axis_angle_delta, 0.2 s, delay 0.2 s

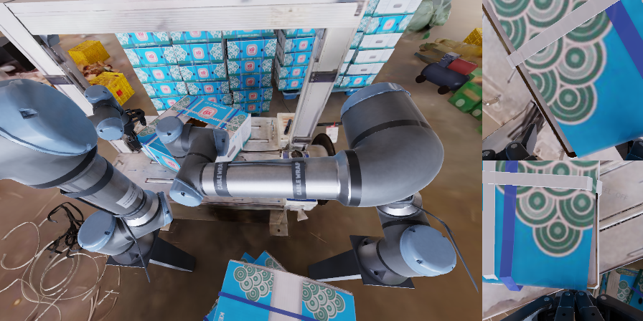R 247 225 140, 10 -2 -100, -36 -93 -2, 0. L 448 594 136, 17 14 -98, -79 -57 -22, 88. Camera -115 3 757, 59 7 -80, 7 -100 -4

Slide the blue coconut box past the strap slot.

right position: 2.1 0.0 0.2; rotation: -1.00 -0.03 -0.07 1.1; gripper: 0.0
left position: 1.8 0.0 0.4; rotation: -0.97 0.24 0.01 1.4; gripper: 8.8
